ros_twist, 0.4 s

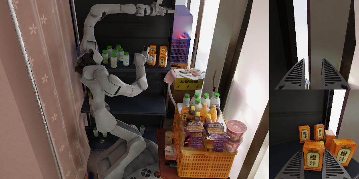R 605 394 672, 68 63 -38, 68 -73 0, 62. L 782 381 1086, 97 17 -16, 17 -98 0, 58. Camera -281 -1383 1661, 31 77 -56, 93 -37 0

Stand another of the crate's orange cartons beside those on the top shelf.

right_twist: {linear: {x: 0.001, y: 0.000, z: -0.001}, angular: {x: 0.00, y: -0.02, z: 0.00}}
right_gripper: {position: 0.081}
left_twist: {linear: {x: 0.000, y: 0.000, z: 0.000}, angular: {x: 0.00, y: 0.00, z: 0.00}}
left_gripper: {position: 0.059}
